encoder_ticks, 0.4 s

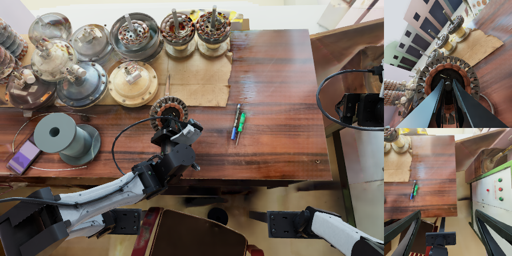R joints -14 77 97 -83 -5 -12, 275 -363 313, 45 -2 -89, -2 -100 1, 98. L joints -58 84 35 17 -55 19, 300 95 161, 95 3 -30, -19 -70 -69, 18. Camera 57 5 845, 30 4 -95, 2 -100 -4
1894,2930,3153,1099,1991,1915,98,1391,3000,2444,2245,1418,2267,18

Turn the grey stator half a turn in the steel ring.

1894,2930,3153,1099,1991,1915,98,1390,3085,2390,2435,1237,2292,0
